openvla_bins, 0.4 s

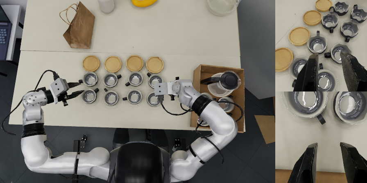R 146 -7 794, -13 6 99, -7 -100 5, 26. L -233 -14 701, 74 -28 61, 47 87 -17, 26. Camera 896, -1 -18 -98

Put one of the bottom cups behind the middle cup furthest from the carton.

165 129 115 137 119 183 84 128 128 128 128 128 128 83
